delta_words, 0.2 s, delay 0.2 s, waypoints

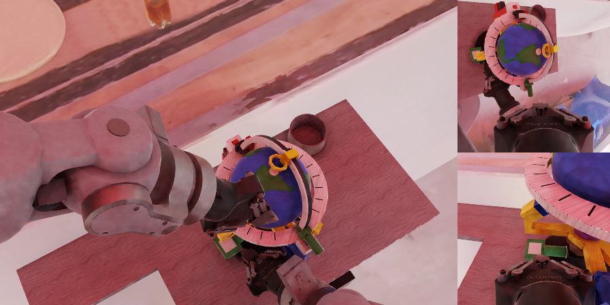R 25 913 257, -46 68 58, 78 0 63, 0. L 61 620 221, 57 81 13, 74 -58 33, 0. Camera 882, 0 89 46, 100 0 0

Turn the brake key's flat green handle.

R left 6 down 11 away 8 tipaway 0 L right 0 tipaway 0
